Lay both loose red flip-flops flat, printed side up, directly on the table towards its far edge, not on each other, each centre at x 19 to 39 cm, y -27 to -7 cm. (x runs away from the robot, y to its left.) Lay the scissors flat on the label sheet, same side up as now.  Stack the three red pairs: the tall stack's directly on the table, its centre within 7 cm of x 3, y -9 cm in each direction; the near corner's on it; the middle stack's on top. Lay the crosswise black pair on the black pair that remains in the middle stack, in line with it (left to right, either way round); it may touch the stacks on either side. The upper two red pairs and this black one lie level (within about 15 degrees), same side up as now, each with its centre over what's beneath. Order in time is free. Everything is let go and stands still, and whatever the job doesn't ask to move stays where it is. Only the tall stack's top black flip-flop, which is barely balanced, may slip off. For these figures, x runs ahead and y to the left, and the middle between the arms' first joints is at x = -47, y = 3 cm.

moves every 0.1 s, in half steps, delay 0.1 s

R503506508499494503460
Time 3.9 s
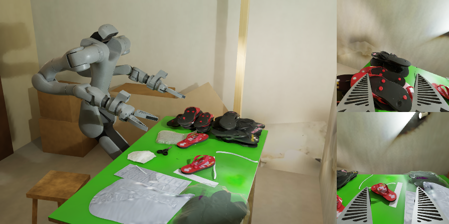C520 R482659632589532467465500406119e336622707 L525663754588536469481468407119e366620793

R505514515498486505460
R512528532497472510475
R516540543497462514500
R519546553494454517500
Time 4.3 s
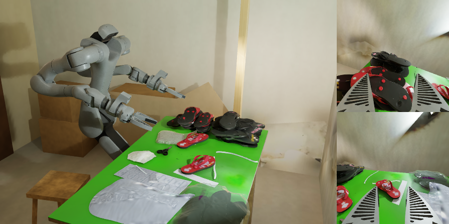C520 R483664637591538482482496402074e336628697 L525663754588536469481468407119e366620793

R523548558492450520500
R524550559492448520500
R523550558492448518500e532548343
R522550554492448518500e545536339
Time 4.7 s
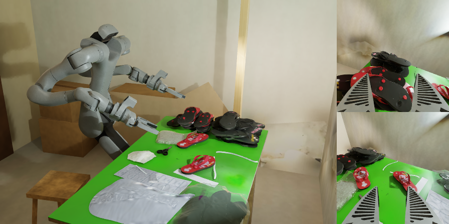C520 R486674648587549508514492401074e339638676 L525663754588536469481468407119e366620793

R522550554490446521500
R523548551490448521500
R523548551490448519500
R522550549490448519500
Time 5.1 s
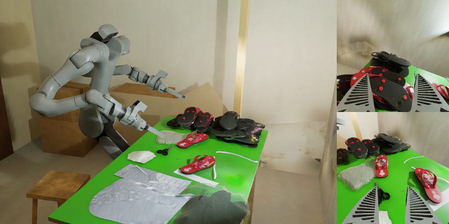C520 R489685660570561536550492414074e351643646 L525663754588536469481468407119e366620793

R524552547490448519500
R532554541488454515500
R539556537489458510500
R541546523491474505500
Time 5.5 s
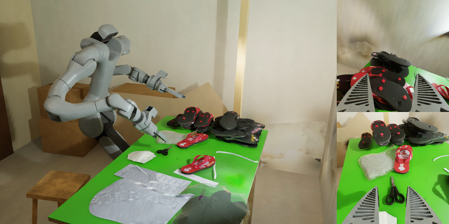C520 R491699674544571555578500438074e372642625 L525663754588536469481468407119e366620793

R548536508493488498500
R532530512497494497500
R524524513
R514516508
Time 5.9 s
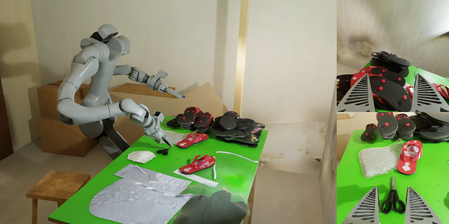C520 R497708678537574556584499446074e384643621 L525663754588536469481468407119e366620793

R510508505
R507504502
R504500501
hold
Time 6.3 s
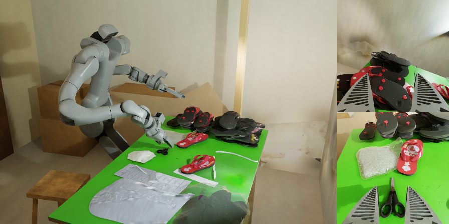C520 R498709679538574556584499446074e385645622 L525663754588536469481468407119e366620793

hold
R502510499500500500469
R502520499500500500469
R502522499500500500487
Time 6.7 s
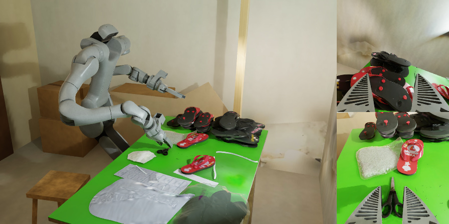C520 R498711679537574556584499446048e385645623 L525663754588536469481468407119e366620793

R500520500
R500514500
R500510500
R498506501
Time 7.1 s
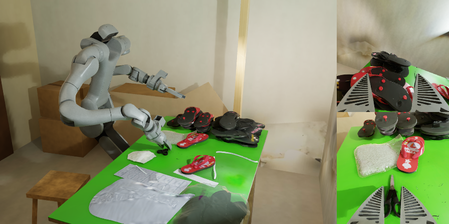C520 R498714678538574556584498446043e385646624 L525663754588536469481468407119e366620793

R498504501
hold
hold
R500502500500502500460
R500502500500502500460
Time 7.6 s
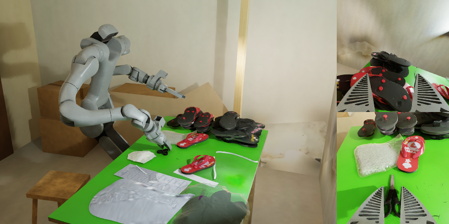C520 R498714679538574556584499446033e384646624 L525663754588536469481468407119e366620793

R498502501500500500477
R499500498500500500483
R499500498500500500483
R499500498498500501483
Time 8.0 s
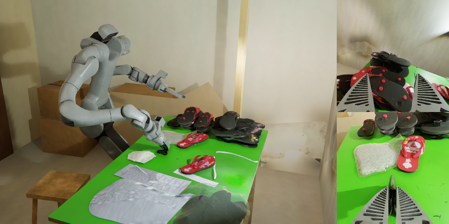C520 R498715679538574556584498445017e384646624 L525663754588536469481468407119e366620793

hold
hold
hold
hold
R500484500
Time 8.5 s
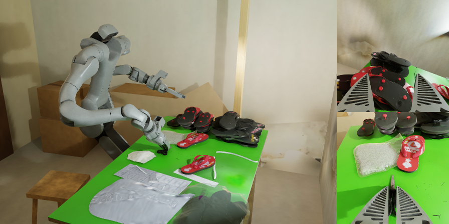C520 R498714679538574556584498445017e384646624 L525663754588536469481468407119e366620793

R500468500
R498440490502504499490
R494424483502508499490
R474448458501522502490
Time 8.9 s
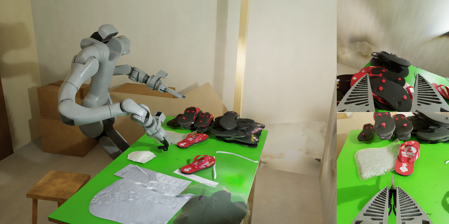C520 R499705677540574555582497443017e383644623 L525663754588536469481468407119e366620793

R461474435501534502490
R443504419502544506490
R435516411505552507490
R432524408507554506490
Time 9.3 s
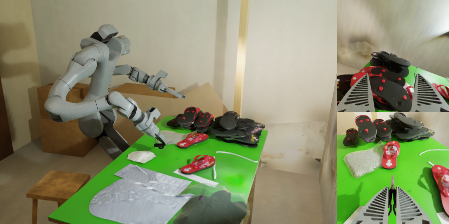C520 R493698656556574538560495420017e367642629 L525663754588536469481468407119e366620793

R434522407506554504490
R438518401505556502490
R443514395503556503490
R444512393503556503490
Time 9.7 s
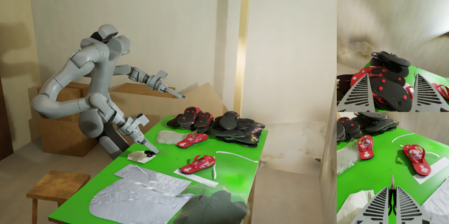C520 R484700638565574518530497405017e353644643 L525663754588536469481468407119e366620793

R447508391503556501490
R453514402503552501490
R458518413503546501490
R473530438502532499490
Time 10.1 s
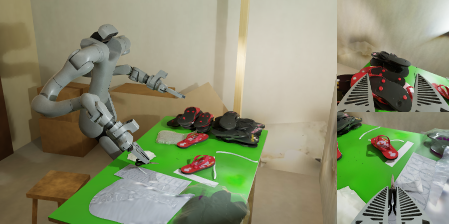C520 R474702617566575494494498400018e350647659 L525663754588536469481468407119e366620793

R485544459501520497490
R493546481501510497490
R493540494
R496526499e491494499
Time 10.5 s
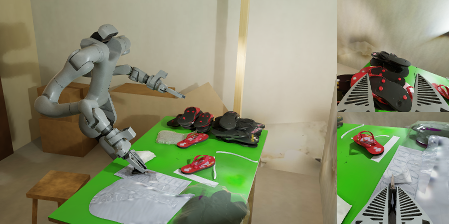C520 R471711610566574486481499402018e351649666 L525663754588536469481468407119e366620793

R497516497e493494494
R498510501
R499504503
hold
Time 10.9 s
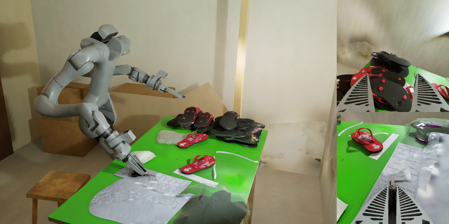C520 R471713609566574486481498402018e350648666 L525663754588536469481468407119e366620793

hold
hold
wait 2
R501484502500500500540
R500468500500500500540
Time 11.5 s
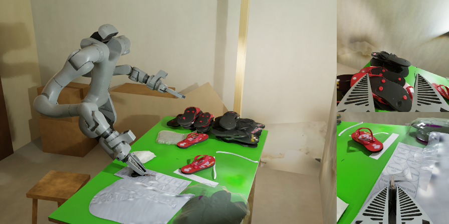C520 R471712610566574486481499402025e350649665 L525663754588536469481468407119e366620793

R506442498498498501540
R516424503500494500516
R548434510500482500507
R576454515499472498500
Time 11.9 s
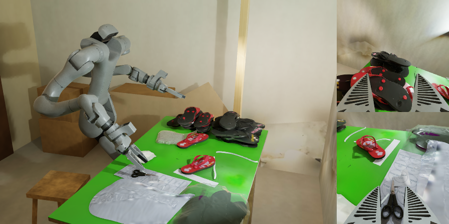C520 R473701611566574489484499401064e353649660 L525663754588536469481468407119e366620793

R605468519499462496500
R622480524499456496500
R632476518498452494500e587466360
R633474513498452494500e599454368
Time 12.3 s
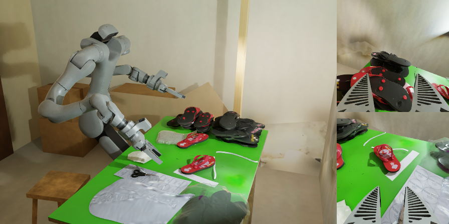C520 R493698618567573509512501401064e366648639 L525663754588536469481468407119e366620793

R632472507496454495500
R636466504495454493500
R630462499495458491500
R626456488494466489500
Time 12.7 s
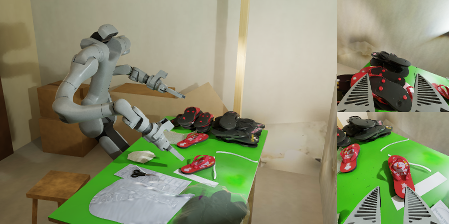C520 R516698626560572534546503411064e388641618 L525663754588536469481468407119e366620793

R606466493497476491500
R590476497498482490500
R560496506500488494500
R541502506499496496500
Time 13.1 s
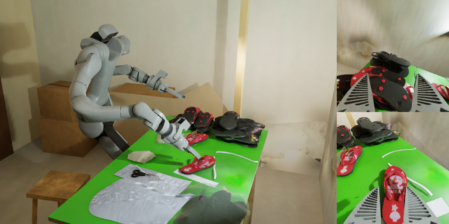C520 R535697627556571543562499421064e408638615 L525663754588536469481468407119e366620793

R521506505
R514506503
R508502499
R506498498
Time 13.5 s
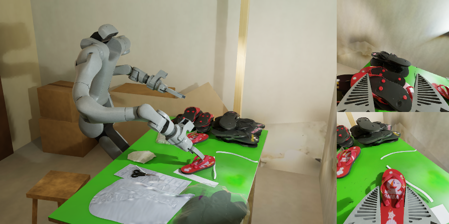C520 R537698628556571543562499421064e411639616 L525663754588536469481468407119e366620793

R503498497
R503498497
R503498497
R503498497
R503498497
R504498499
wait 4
R500518500500500500535
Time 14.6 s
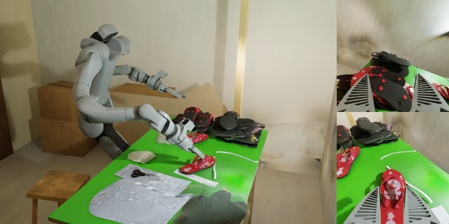C520 R537698628556571543562498421064e412639616 L525663754588536469481468407119e366620793

R500534500500500500535
R497554503500500500519
R495564504
R494558507
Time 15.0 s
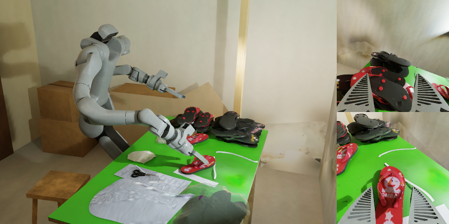C520 R538705627557570542562497421098e412641618 L525663754588536469481468407119e366620793

R496546506
R497530503
R495520504
R497512503
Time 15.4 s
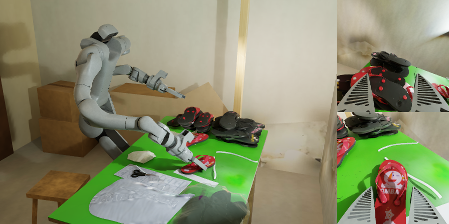C520 R538712627557570543562498421098e412643620 L525663754588536469481468407119e366620793

R495508504
R497504503
R496504501
R496502501
R497502503
R497504503
R496504501
R496504501
R497502503
R496504501
R496504501
R497504503
R496504501
R496504501
R496504501
R496504501
R496504501
R499502503
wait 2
R498500501500500500460
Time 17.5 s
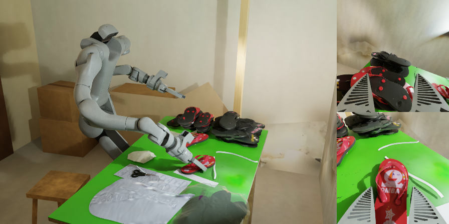C520 R538713627557570543562498421098e412644621 L525663754588536469481468407119e366620793

R498500501500500500460
R498500501500500500460
R500500500500500500460
R500500500500500500460
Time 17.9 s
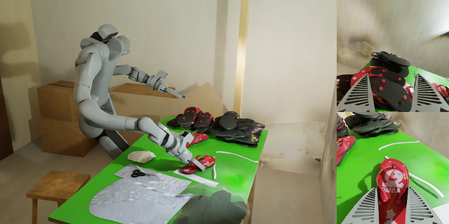C520 R537714628557570543562498421076e412644621 L525663754588536469481468407119e366620793

R500500500500500500460
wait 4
R500484500
R500468500
R511450490502510499490
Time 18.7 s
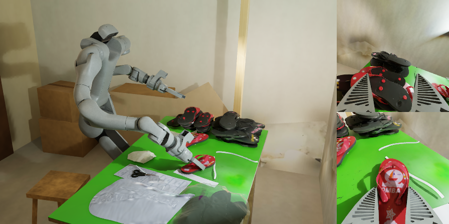C520 R537712628557571543562498421076e412643620 L525663754588536469481468407119e366620793

R524440483503520501490
R538458471501534502490
R551474464500544500490
R553492470502548499490
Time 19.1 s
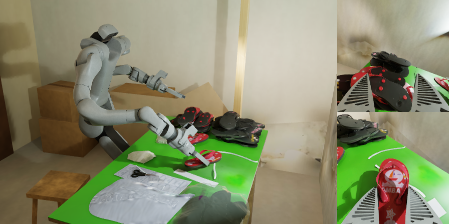C520 R544703621564571531546497411076e413643621 L525663754588536469481468407119e366620793

R554498472504550501490
R556500473504550501490
R559498476504550501490
R556500479504544499490
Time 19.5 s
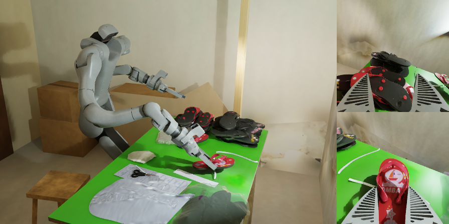C520 R556703611571571502506497400076e422650634 L525663754588536469481468407119e366620793

R551510483504540499490
R538530488502528499490
R527542499502518499490
R516536496502510499490
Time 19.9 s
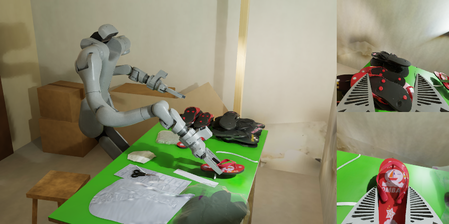C520 R563707608570571488486497401076e431652646 L525663754588536469481468407119e366620793

R509528501
R503516497
R502510499
R501506502
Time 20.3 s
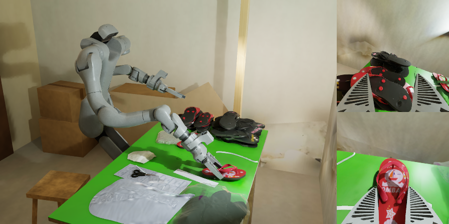C520 R564713608569571486483498402076e432653649 L525663754588536469481468407119e366620793

hold
hold
hold
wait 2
R501500502500500500524 L516502496506504500486
